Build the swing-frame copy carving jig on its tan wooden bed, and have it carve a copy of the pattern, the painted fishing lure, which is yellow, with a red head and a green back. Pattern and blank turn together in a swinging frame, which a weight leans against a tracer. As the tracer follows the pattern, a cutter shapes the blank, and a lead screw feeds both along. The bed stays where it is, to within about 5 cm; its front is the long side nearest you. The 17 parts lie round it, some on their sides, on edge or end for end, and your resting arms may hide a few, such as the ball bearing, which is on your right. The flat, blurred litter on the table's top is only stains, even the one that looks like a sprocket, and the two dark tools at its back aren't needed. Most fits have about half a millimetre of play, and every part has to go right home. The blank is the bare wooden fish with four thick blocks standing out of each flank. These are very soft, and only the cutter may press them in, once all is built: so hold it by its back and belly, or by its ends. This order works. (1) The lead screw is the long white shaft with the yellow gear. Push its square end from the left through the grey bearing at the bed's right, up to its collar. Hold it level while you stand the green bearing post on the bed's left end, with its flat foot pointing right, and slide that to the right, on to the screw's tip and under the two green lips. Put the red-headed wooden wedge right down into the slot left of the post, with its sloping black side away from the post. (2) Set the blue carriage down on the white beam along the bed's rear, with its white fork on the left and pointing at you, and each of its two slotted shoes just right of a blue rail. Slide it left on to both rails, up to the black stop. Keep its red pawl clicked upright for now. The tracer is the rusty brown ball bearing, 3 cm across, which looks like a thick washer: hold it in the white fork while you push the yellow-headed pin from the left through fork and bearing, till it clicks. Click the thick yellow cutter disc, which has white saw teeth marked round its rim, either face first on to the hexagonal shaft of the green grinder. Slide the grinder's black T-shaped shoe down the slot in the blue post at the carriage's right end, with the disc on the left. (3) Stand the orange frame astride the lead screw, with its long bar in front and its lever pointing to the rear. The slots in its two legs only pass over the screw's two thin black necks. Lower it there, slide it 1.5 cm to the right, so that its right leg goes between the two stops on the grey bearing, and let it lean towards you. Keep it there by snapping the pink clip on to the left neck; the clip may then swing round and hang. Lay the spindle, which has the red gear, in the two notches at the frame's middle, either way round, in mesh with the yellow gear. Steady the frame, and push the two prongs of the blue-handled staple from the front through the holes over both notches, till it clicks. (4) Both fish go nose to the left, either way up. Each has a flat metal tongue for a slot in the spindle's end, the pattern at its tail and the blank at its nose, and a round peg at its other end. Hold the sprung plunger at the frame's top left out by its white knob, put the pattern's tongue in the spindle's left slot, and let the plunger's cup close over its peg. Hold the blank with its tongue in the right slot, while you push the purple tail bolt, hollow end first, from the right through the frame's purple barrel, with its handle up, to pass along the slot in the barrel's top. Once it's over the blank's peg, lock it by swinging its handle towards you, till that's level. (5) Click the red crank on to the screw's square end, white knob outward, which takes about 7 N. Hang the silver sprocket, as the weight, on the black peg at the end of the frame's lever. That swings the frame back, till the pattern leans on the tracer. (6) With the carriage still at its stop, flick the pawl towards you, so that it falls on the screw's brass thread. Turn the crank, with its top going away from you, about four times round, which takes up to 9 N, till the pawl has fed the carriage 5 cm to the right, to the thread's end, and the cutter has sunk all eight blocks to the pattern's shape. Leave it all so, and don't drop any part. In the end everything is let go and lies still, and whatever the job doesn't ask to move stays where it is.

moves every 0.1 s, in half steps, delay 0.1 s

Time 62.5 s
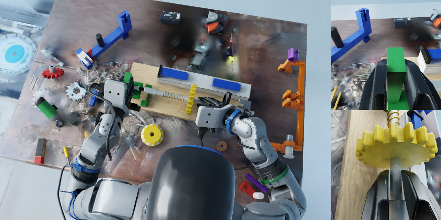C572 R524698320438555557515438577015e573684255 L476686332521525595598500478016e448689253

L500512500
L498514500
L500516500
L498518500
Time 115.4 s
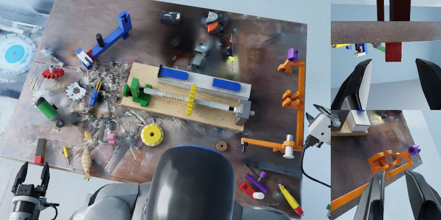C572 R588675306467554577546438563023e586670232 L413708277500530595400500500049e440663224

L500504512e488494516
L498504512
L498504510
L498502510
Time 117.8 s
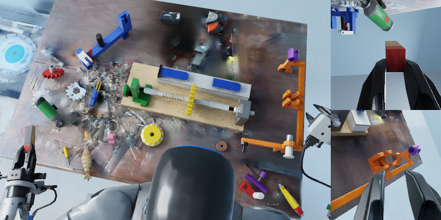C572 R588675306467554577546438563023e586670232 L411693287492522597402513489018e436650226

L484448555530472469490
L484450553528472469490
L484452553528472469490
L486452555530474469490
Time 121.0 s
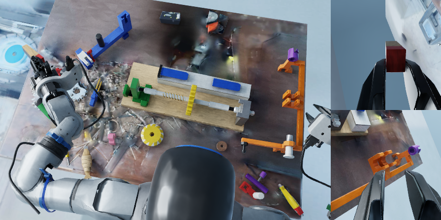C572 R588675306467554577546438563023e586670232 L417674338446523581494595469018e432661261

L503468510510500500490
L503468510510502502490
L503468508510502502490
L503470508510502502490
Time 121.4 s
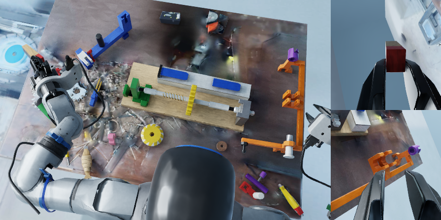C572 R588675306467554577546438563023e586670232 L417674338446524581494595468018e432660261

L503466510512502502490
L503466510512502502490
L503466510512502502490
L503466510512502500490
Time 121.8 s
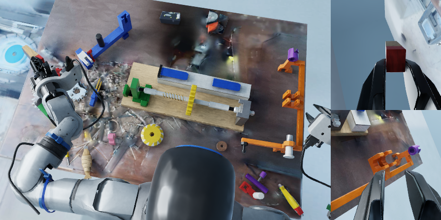C572 R588675306467554577546438563023e586670232 L417674337446524581494595468018e432660261

L503466510512500500490
L503468510512500500490
L503470508510500502490
L503472508510502502490
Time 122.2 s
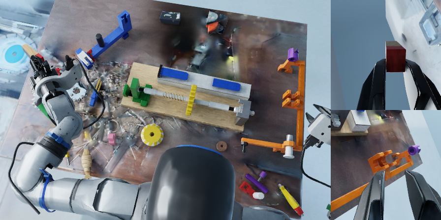C572 R588675306467554577546438563023e586670232 L417674338446523581494595469018e432660261

L503470508510502502490
L503470508510502502490
L503468510510502500490
L503466510512502500490
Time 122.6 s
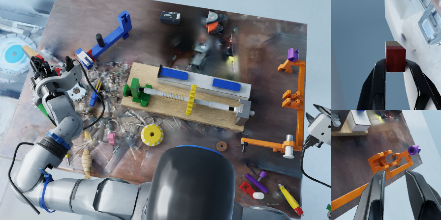C572 R588675306467554577546438563023e586670232 L417674337446524581494595468018e432660261

L503468510512502502490
L503468508512500502490
L503470508510500502490
L503470508510500502490
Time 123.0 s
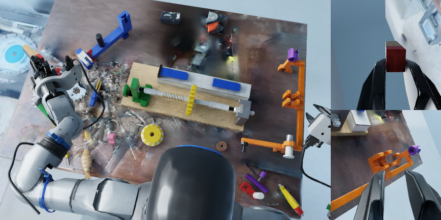C572 R588675306467554577546438563023e586670232 L417674338446523581494595469018e432660261

L503468510510502502490
L525464531512504486490
L547462554512508472490
L544470548508506472490
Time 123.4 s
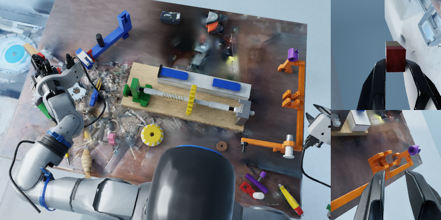C572 R588675306467554577546438563023e586670232 L419672340448524582499596471018e432661263

L545488542500508474490
L553488544498510472490
L549480543502510473490
L553484540496514476490
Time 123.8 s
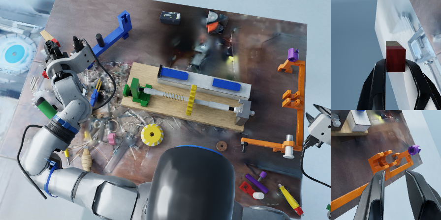C572 R588675306467554577546438563023e586670232 L428671348457534584514594469018e435661271

L561484541494518473490
L556476536497516478490
L557480530493518479490
L563480529488524477490
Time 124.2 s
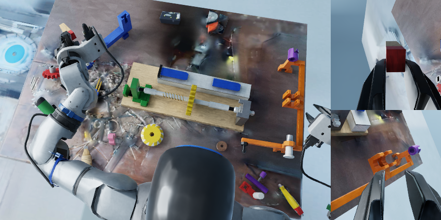C572 R588675306467554577546438563023e586670232 L437672354470545584525589461018e438661277

L575478527484530474490
L572480519478532477490
L566482508477532479490
L563482502475532482490
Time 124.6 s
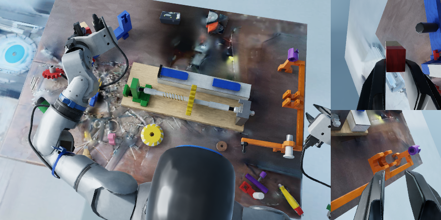C572 R588675306467554577546438563023e586670232 L448672357490560579529578445018e441658282

L556484495474532486490
L553484490474532488490
L546488483472532490490
L545490479472532490490
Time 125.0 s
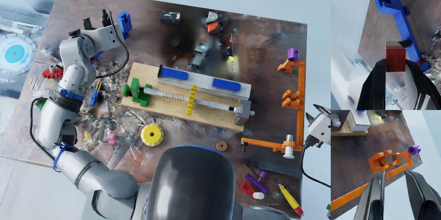C572 R588675306467554577546438563023e586670232 L457673354508575565523563425018e443655285

L542492473472532492490
L540494470471532492490
L537496466471532494490
L535498464471532494490
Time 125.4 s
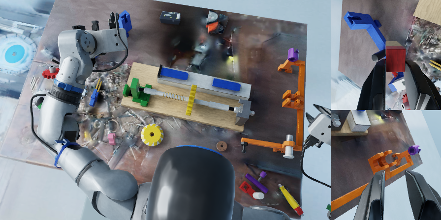C572 R588675306467554577546438563023e586670232 L462676349520587545511544411018e444653287

L530504459471532494490e505476505
L532506457471532494490e505474503
L528512455471530496490
L526514460473526498490
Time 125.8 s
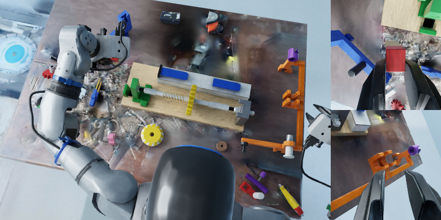C572 R588675306467554577546438563023e586670232 L466680340527594521496523403018e445651288

L519506469482520499490
L517502477488516498490
L516500483491514497490
L515494490495512497490
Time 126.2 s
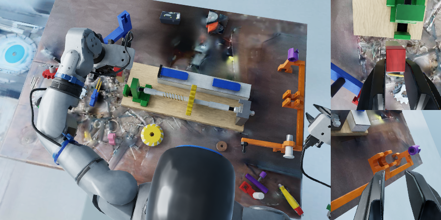C572 R588675306467554577546438563023e586670232 L467685334527596503485507401018e445649288

L513490494497510496490
L512488498499508496490
L512486500501506496490
L512484502501506496490
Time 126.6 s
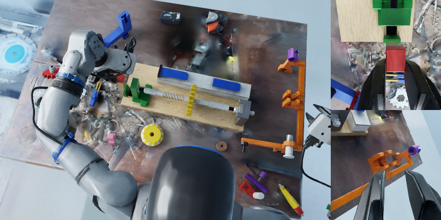C572 R588675306467554577546438563023e586670232 L468688330526596495480500402018e446648288

L514482502503506495490
L514484502503506495490
L513482504505506495490
L511480508507504495490e504482501
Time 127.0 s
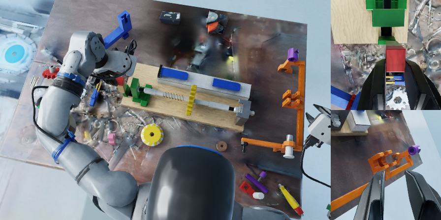C572 R588675306467554577546438563023e586670232 L468689329526596491479497402018e446647288

L512478510507504495490e504480501
L512478512507502495490
L512482510507502495490
L512478512509502495490
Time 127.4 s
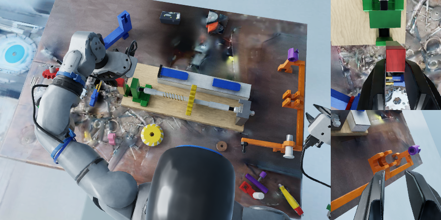C572 R588675306467554577546438563023e586670232 L468689328526596490478496403018e446646288

L514476514509502495490
L512476514509502495490
L512476514509502495490
L514476514509502495490
L514476514509502495490
L514476514509502495490
L514476512509502495490
L514476512509502495490
L514476514509502495490
L512476514510502497490
L512476514510502497490
L514476512510504497490
L512476514509502495490
L512474514509502495490
L512474514509502495490
L514476514509504495490
L514476514509504495490
L514476514510504497490
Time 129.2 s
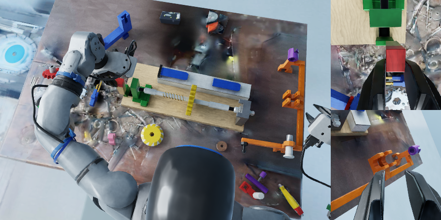C572 R588675306467554577546438563023e586670232 L468690328526596490478496403018e446646288

L514476514510502497490
L514476514510502497490
L516474514509502495490
L520472513509500493490
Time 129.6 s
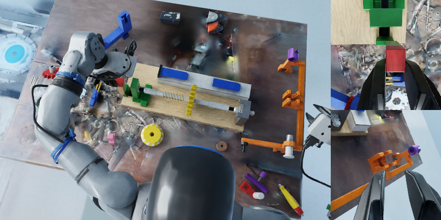C572 R588675306467554577546438563023e586670232 L468690329526596490479496402018e446646288

L522470513509500493490
L526468512509500493490
L524472512511500492490
L524476512511502492490
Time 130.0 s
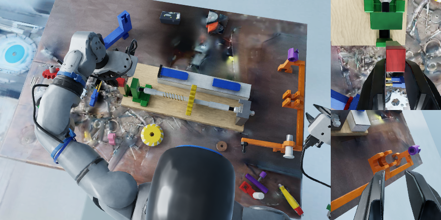C572 R588675306467554577546438563023e586670232 L469689328527596490480495402018e446646288

L522480513511502494490e504480499
L520484513509502495490e504478501
L516486510507502495490
L511486508505502495490
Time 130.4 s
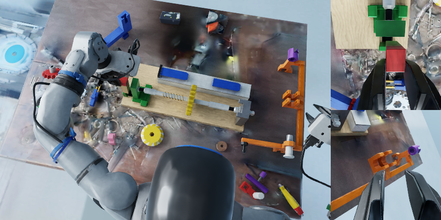C572 R588675306467554577546438563023e586670232 L470689329527596491481497402018e446644288

L514478512509502495490
L514476512509502495490
L514476512509504495490
L512474514509502495490
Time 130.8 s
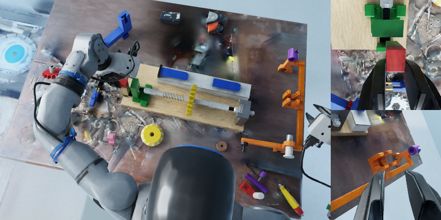C572 R588675306467554577546438563023e586670232 L470690328528596491481496402018e446644288

L512474514510502497490
L514476514510502497490
L514476514510502497490
L514476514509504495490
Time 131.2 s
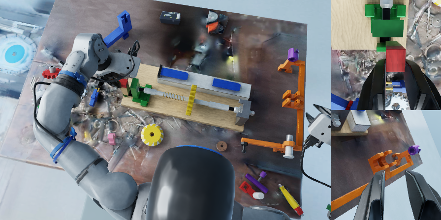C572 R588675306467554577546438563023e586670232 L470690328528596491481496402018e446644288

L514476512509504495490
L514474512509504495490
L514476514509502495490
L514476514509502495490
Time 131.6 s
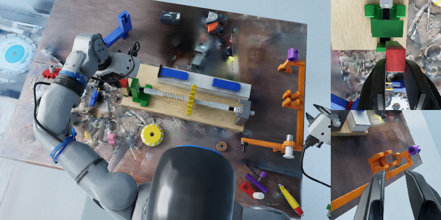C572 R588675306467554577546438563023e586670232 L470690328528596490480496402018e446644288

L514476514509502495490
L514476512509502495490
L514476512509502495490
L514476512510502497490
L514476514510502497490
L512476514509502495490
L512474514509502495490
L514474514509504495490
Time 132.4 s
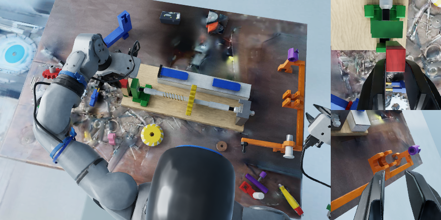C572 R588675306467554577546438563023e586670232 L470690328528596490480496402018e446644288

L512476514510502497490
L512476514510502497490
L514476514510502497490
L514476514509504495490
L519466519513504494490
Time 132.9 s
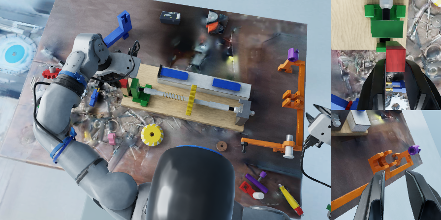C572 R588675306467554577546438563023e586670232 L470690328528596490481496402018e446644288

L524456525517506491490
L524458525515506492490
L519464521513504492490
L517470518511504494490
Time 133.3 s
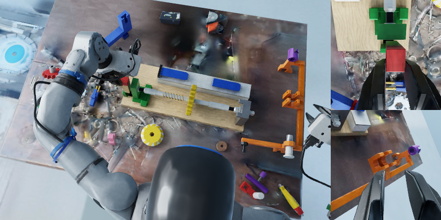C572 R588675306467554577546438563023e586670232 L471689329528596492479498402018e446643288

L517470516511502494490
L517470516511502494490
L517470516511502494490
L516470514511504494490
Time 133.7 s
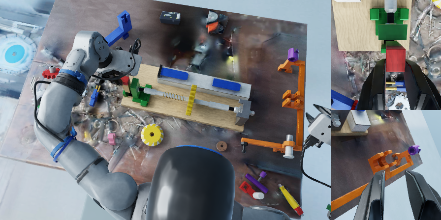C572 R588675306467554577546438563023e586670232 L471688329529596492480498402018e447643288

L516472514511504494490
L512480510507504495490
L509482509507502495490
L509482509506502497490
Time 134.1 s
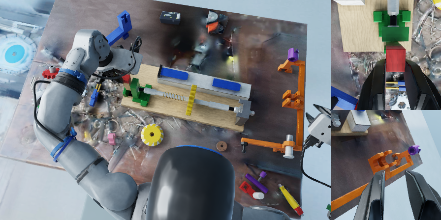C572 R588675306467554577546438563023e586670232 L472687330529595494479501402018e447643288

L509484507506502497490
L509484509506502497490
L509484509506502497490
L509484509506502497490
L507484509506502497490
L507484509506500497490
L509484509506502497490
L509484509506502497490
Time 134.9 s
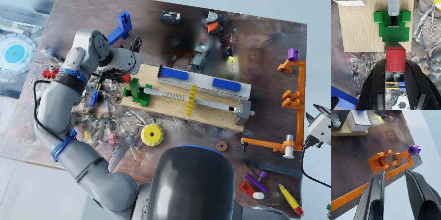C572 R588675306467554577546438563023e586670232 L472687330530595494479501402018e447643288

L509484509508502497490
L509484509508502497490
L509484507506502497490
L507484509506500497490
L507484509506500497490
L507484509506502497490
L509488507506502497490
L509492505506502499490
L509496503506502501490
L507500503
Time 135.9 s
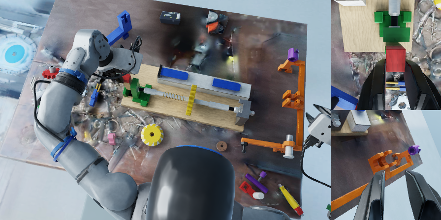C572 R588675306467554577546438563023e586670232 L473687330530595495479501402018e447643288

L503498504
L503494506
L503490506
L505490507
